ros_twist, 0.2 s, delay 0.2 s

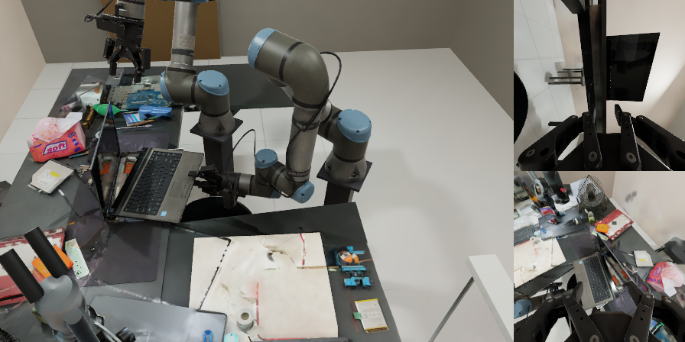R 370 -335 416, 45 0 -89, 2 -100 1, 87. L 315 -185 24, 33 -94 0, 0 0 100, 42. Camera 1110 499 1056, -63 -34 -70, -47 88 0

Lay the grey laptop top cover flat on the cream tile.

right_twist: {linear: {x: 0.000, y: 0.000, z: 0.000}, angular: {x: 0.00, y: 0.00, z: 0.00}}
right_gripper: {position: 0.087}
left_twist: {linear: {x: 0.001, y: -0.004, z: 0.001}, angular: {x: 0.00, y: 0.00, z: 0.00}}
left_gripper: {position: 0.000}
